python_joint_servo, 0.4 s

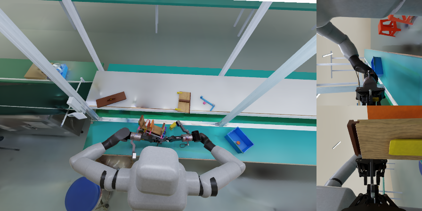R joints 36 56 -73 -90 109 52 55, 277 -42 203, -19 98 12, -5 11 -99, 6. L joints -30 59 63 -109 48 -47 14, 266 3 209, -8 -99 -11, -4 11 -99, 22. Camera 12 8 1196, 49 1 -87, 6 -100 2
right.servo_j([0.634, 0.982, -1.282, -1.571, 1.907, 0.905, 0.951])
right.gripper.move(0.006)
left.servo_j([-0.521, 1.037, 1.096, -1.898, 0.839, -0.814, 0.245])
left.gripper.move(0.022)

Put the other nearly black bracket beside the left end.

right.gripper.move(0.000)
left.servo_j([-0.521, 1.029, 1.099, -1.895, 0.833, -0.813, 0.244])
left.gripper.move(0.000)
